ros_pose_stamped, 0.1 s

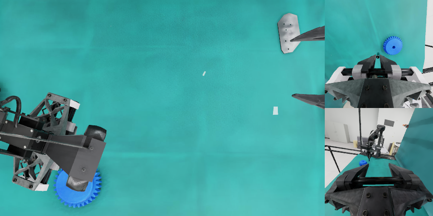R 0 -182 298, 0 100 -3, 98 1 18, 70. L -92 179 121, -4 -16 -99, -95 32 -2, 11. Camera -133 2 686, 20 1 -98, 0 -100 -1
right_pose: {position: {x: 0.0002, y: -0.1822, z: 0.2981}, orientation: {x: -0.460, y: -0.551, z: -0.534, w: 0.447}}
right_gripper: {position: 0.0702}
left_pose: {position: {x: -0.0922, y: 0.1794, z: 0.1212}, orientation: {x: 0.582, y: -0.809, z: 0.057, w: 0.062}}
left_gripper: {position: 0.0112}

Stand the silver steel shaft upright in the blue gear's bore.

right_pose: {position: {x: 0.0002, y: -0.1822, z: 0.2982}, orientation: {x: -0.460, y: -0.551, z: -0.534, w: 0.447}}
left_pose: {position: {x: -0.1246, y: 0.1773, z: 0.1245}, orientation: {x: 0.548, y: -0.833, z: 0.048, w: 0.066}}
left_gripper: {position: 0.0000}
